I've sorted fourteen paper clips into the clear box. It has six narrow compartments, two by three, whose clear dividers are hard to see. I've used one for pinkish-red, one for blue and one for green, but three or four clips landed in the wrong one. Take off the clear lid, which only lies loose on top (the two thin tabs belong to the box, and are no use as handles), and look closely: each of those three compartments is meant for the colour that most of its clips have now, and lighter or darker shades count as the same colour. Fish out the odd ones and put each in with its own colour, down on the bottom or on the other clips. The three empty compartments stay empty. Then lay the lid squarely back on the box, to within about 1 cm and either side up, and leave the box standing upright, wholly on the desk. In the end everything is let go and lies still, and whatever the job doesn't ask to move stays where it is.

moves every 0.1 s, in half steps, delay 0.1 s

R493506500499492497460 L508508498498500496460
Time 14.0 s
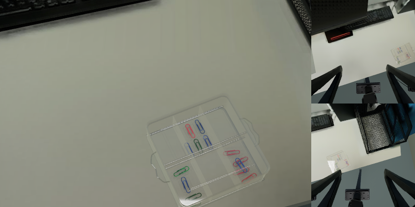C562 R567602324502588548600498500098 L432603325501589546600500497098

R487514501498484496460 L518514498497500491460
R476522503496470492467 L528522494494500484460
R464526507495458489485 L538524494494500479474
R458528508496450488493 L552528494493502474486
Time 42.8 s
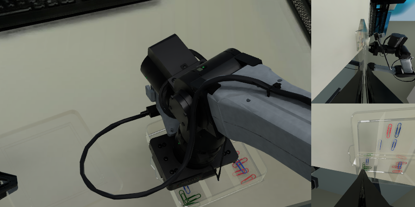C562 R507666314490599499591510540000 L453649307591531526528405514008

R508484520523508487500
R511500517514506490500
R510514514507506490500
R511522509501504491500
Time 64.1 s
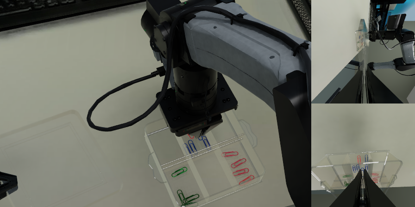C562 R515671334509599494593494536007 L453649307591531526528405514008

R504526483491498496500
R503518485495498497500
R501508491
R498502496
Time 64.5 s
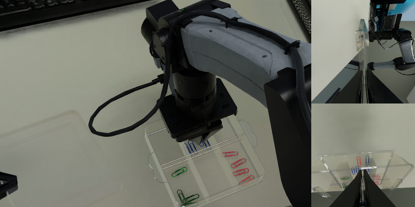C562 R516675332511599490593493537007 L453649307591531526528405514008

hold
hold
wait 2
R502498501500500500507
R502498501500500500507
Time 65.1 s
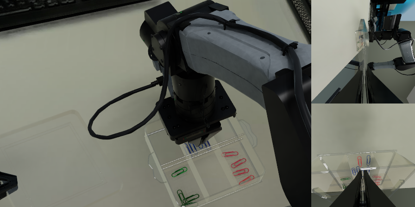C562 R515675332511599490593493537009 L453649307591531526528405514008

hold
hold
hold
hold
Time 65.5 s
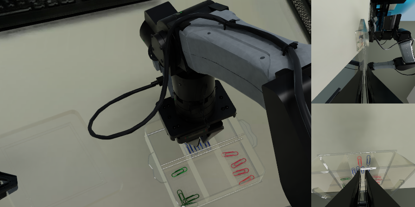C562 R515675332511599490593493537013 L453649307591531526528405514008

R498486503503500502500
R497474505505500503500
R493450510510498507500
R489426517518500509500
R489418517519500511487
R489422517519500511487
R489446517518498512500
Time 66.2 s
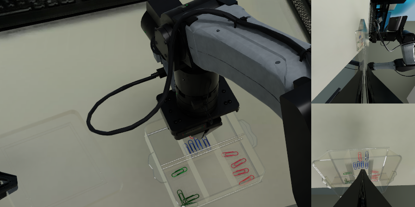C562 R515667333508600496593494536000 L453649307591531526528405514008

R488462518518496512500
R489472517519496515500
R491482513521494516500
R493486510518494517500
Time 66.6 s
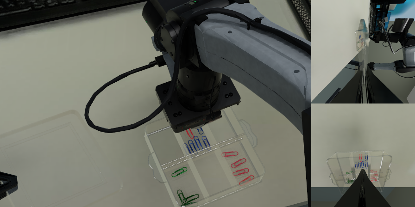C562 R513665336503600506593495537000 L453649307591531526528405514008

R496486507515494517500
R495488504510496514500
R496490502507498512500
R497506505500500507500
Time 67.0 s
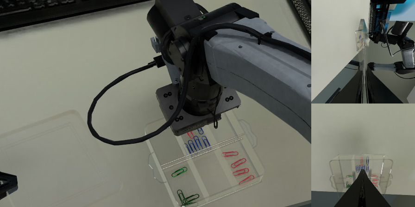C562 R512666336498599512592497540000 L453649307591531526528405514008

R498518506495500504500
R497528508493500503500
R497528508493500503500
R497528508493500503500
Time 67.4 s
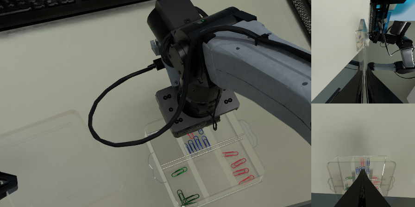C562 R512669336499599510592497540000 L453649307591531526528405514008

R496522509494500501500
R496522509494502501500
R495520511
R493510514498500503500
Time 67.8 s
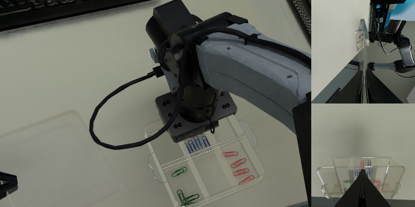C562 R513673336500600507591497540000 L453649307591531526528405514008

R493510514498500503515
R494512513498500503515
R494510513498502503510
R493504514
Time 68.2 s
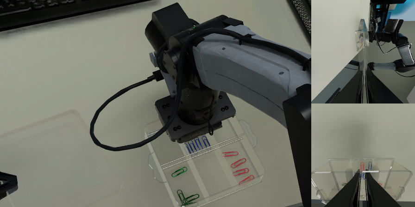C562 R513675335501600505591497540014 L453649307591531526528405514008

R492500516
R492496516501500506500
R492496516503500507500
R492496516503500507500
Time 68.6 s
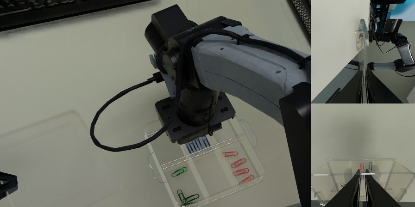C562 R513676336501600505591497540014 L453649307591531526528405514008

R494496513
R496498509
R497500505
hold
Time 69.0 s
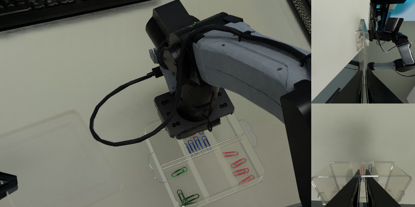C562 R512675337499600505592499540014 L453649307591531526528405514008

hold
hold
hold
R501510498497500498500
R502520497495500497500
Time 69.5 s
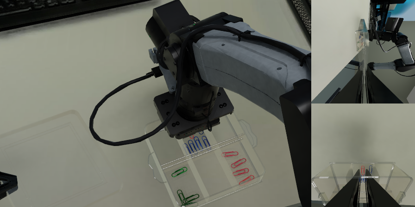C562 R512675338499600505592499540014 L453649307591531526528405514008

R502518497
R502512497
R502510497497500498493
R503510495497500498493
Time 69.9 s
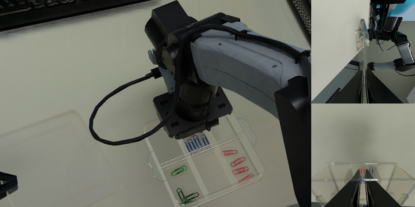C562 R512677338499600504592499540010 L453649307591531526528405514008

R503510495
R504510493
R504510493
R504510493
R502492497503500499500
R500472500506500502500
R500450500511500505500
R500426500514500507500
R500412500518500509500
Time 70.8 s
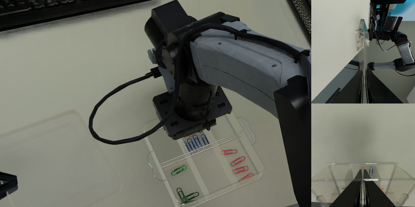C562 R511675338498600506592499540007 L453649307591531526528405514008

R499408502519500511500
R501432498514500507500
R503454495509500504500
R504466493508500503500
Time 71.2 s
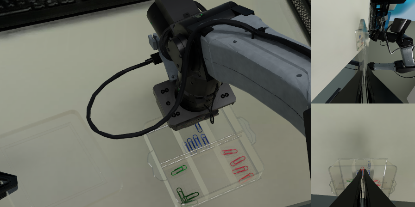C562 R511668339495599511592500540007 L453649307591531526528405514008

R503466492505500503500
R503466492505500503500
R503466492505500503500
R502470497508500503500
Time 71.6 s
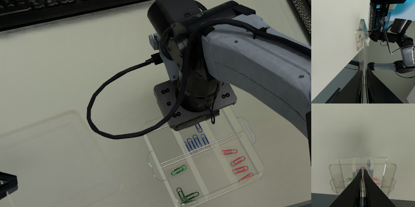C562 R511666339495599512592500540007 L453649307591531526528405514008

R502482497
R502496497
R501504498
hold
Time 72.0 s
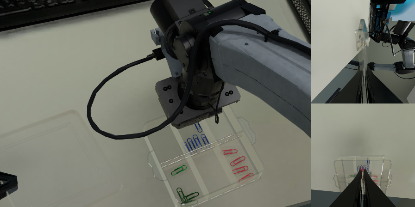C562 R511664338494599514592500540007 L453649307591531526528405514008

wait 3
R519486486502500501500
R539472471506502502500
R555470460506502502500
R564476458
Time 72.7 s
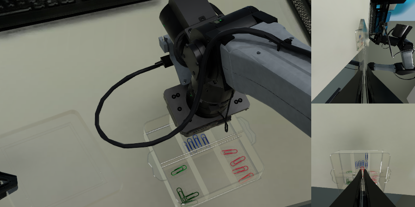C562 R517661333494599515592500539007 L453649307591531526528405514008

R550492468
R547504466499498497500
R548508464
R540510472497498498500
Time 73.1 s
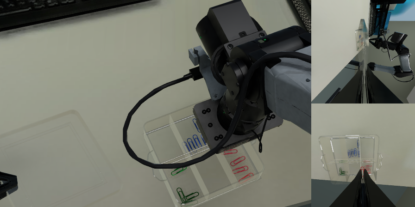C562 R526661326495599514592499539007 L453649307591531526528405514008

R526510486
R512510493497498498500
R508508496
R503510499497500501500
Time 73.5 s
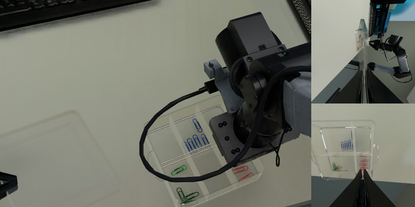C562 R530662324496599513592498539007 L453649307591531526528405514008

R503516499496500499500
R502522501494500498500
R501526503491500499500
R502540501488500497500
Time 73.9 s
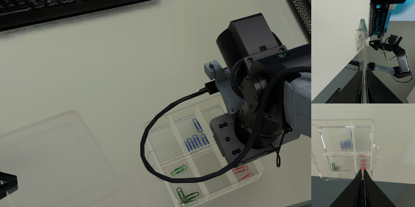C562 R530663323497599512592498539007 L453649307591531526528405514008

R501546503486502496500
R498538503488502497500
R498534503489500498500
R498528506491500499500
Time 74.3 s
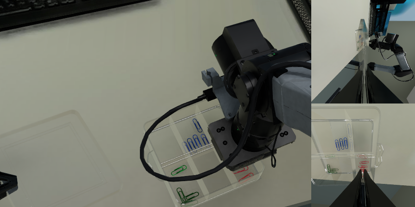C562 R530669323499600507592499539007 L453649307591531526528405514008

R498528506492500497500
R497528508492502497500
R496526509494502498500
R497524508494500498500
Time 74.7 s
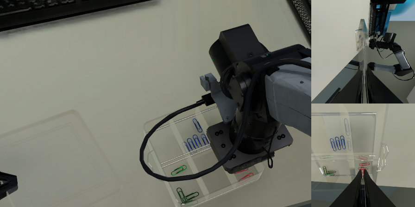C562 R530672322500600503592499540007 L453649307591531526528405514008

R497522508
R497516508
R498512506
R499512504
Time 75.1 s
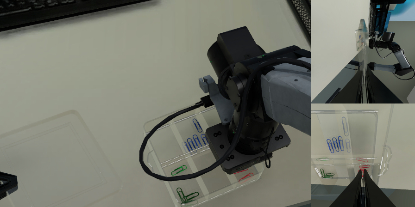C562 R530673323500600502592499540007 L453649307591531526528405514008

R498512503
R499512504
R499512504
R498508506
R498502506
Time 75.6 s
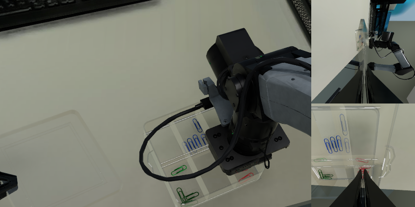C562 R530675322501600500592499540007 L453649307591531526528405514008

R497498508
R497496508
R497496508
R498496506
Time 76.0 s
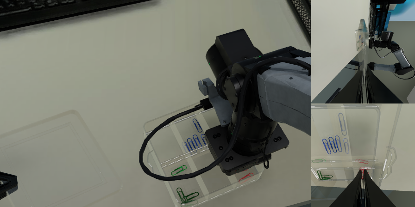C562 R530675323501600501592499539007 L453649307591531526528405514008

R498498503
hold
hold
hold
R500500500498500499507
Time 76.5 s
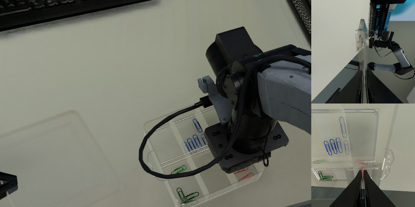C562 R530675323501600501592499539007 L453649307591531526528405514008

R500500500498500499507
hold
R501500496
R501500496
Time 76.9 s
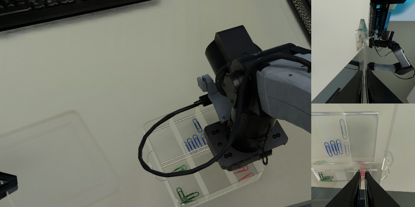C562 R530675324501600501592499539013 L453649307591531526528405514008

hold
R498488499503500502500
R499476502507500504500
R498452503513500506500
R497428508522500507500
R497426508523500508493
R498436506519500508493
R500434500519500508500 L520498506500502500492
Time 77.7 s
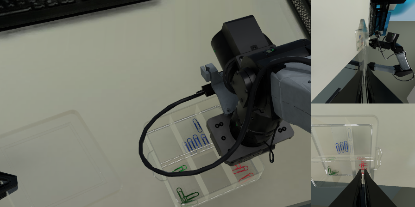C562 R530666325497599510592498539003 L453649307591531526528405514008

R501418498525500509500 L543498512500506500493
R487418498516500506500 L568494517497506498492
R474432495502500501500 L583488519492504494492
R468454498494502498500 L582482518485502490492
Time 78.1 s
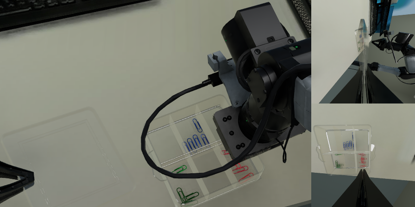C562 R529654324496599515592498540003 L461651310591535522535407503008

R451456494486502496540 L584478515476500486493
R443452488478504493540 L585480513472498484493
R440448493478504493519 L584480508469498484493
R458466501489506498500 L584484503459498485493
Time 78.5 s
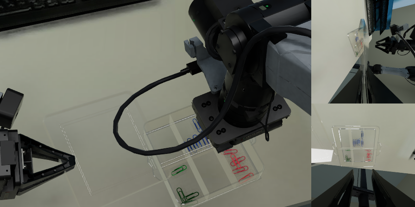C562 R521646322500600502591499541043 L475649316592534521536407495008

R477486502497506501500 L585490502458500487493
R492498497 L578496502461500491493
R493500496 L576500505462500496493
R493500496 L573504510468500501493
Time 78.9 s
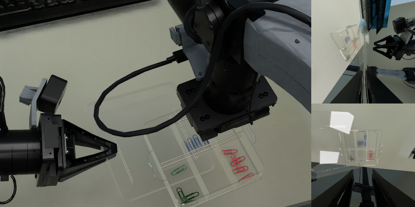C562 R519644323500600502592499540043 L489646318595529514530405499008

R493500496 L569510512472500503493
R495500497 L546510514479496503493
R497500498 L537510520486494503493
L535510523493496503493
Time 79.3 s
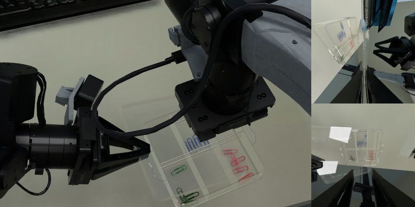C562 R519644323500600501592499539043 L497648318595530509530405507008

L536514519493496503492
L530510520
L526504519
L522506517
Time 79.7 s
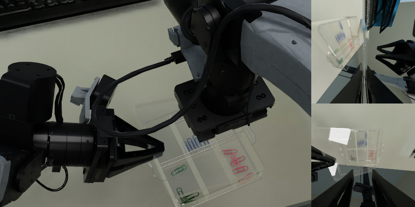C562 R519644322500600501592499539043 L502651319595531508530405510008

L522504517499498502492
L522504517
L523500520
L521496519
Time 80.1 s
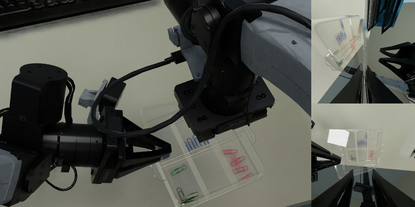C562 R519644322500600501592499539043 L504653320595532507531406512008

L515494517
L511492517
L509492516
L509492516
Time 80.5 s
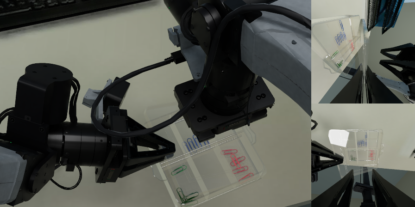C562 R519644322500600501592499539043 L505654320594532507531406512008

L509492516
L507492512
L504496508
hold
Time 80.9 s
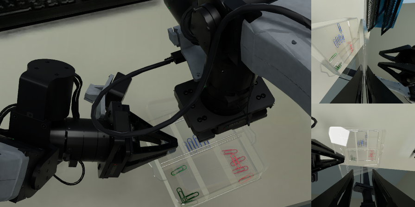C562 R519644322500600501592499539043 L506653322594532509531406511008

hold
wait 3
L498504499499500502492
L498510499499500504493
L497512498498500506514
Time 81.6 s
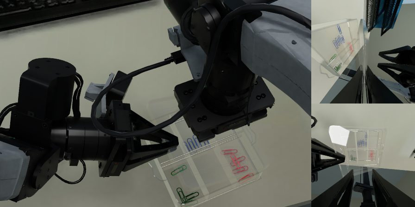C562 R519644322500600501592499539043 L506653322594532509531406511008

L497512498500498507505
L497512498502498508506
L495514497501496510500
L494514498501496510505
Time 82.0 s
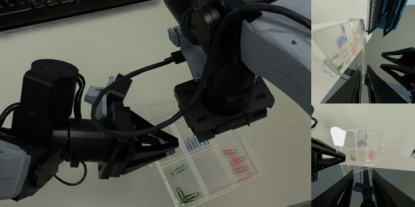C562 R519644322500600501592499539043 L506655322593536509535407515015

L494514498502496511500
L494514498504496512506
L494512498505496511505
L494510498505496511506
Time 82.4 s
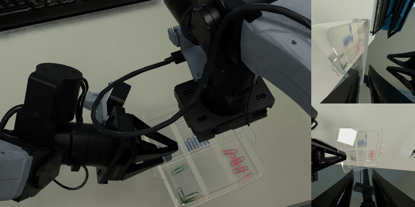C562 R519644322500600501592499539043 L505658322590542511539410517023

L494512498504496512500
L494510498505498511500
L496508499506498509500
L496502499506498506500
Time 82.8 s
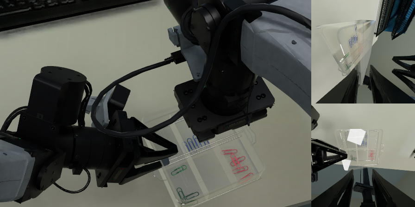C562 R519644322500600501592499539043 L505661321588546512544412519026

L497498498505500503500
L467494488
L441490477
L443486477507502500500
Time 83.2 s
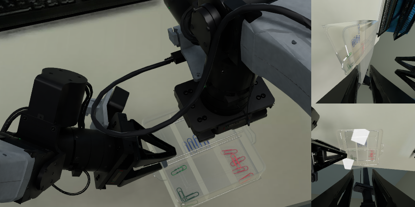C562 R519644322500600501592499539043 L501661321586549513546414521026

L454490472509504497500
L460498466504506498500
L456492466500508500518
L457480467500510500518
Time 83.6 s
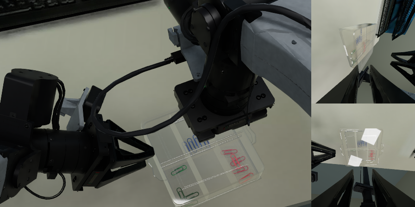C562 R519644322500600501592499539043 L494660318586550512547415522036

L463462480507512497508
L467448495515512496500
L471442500517512497500
L471444497515512496500
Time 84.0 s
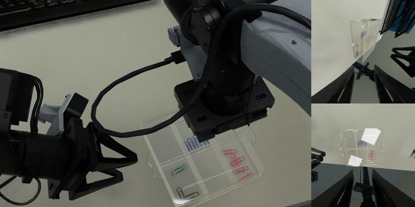C562 R519644322500600501592499539043 L488656315585553507550417525044

L480458501515510496500
L491470503518508495500
L496482499513506494500
L498486496509504494500
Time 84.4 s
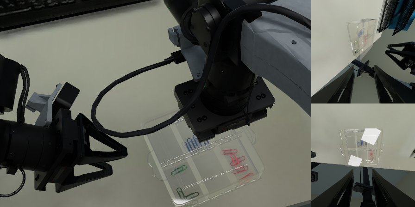C562 R519644322500600501592499539043 L486653315585553506551416520044

L498486496506502494500
L498486496504502493500
L498488496
L498492496
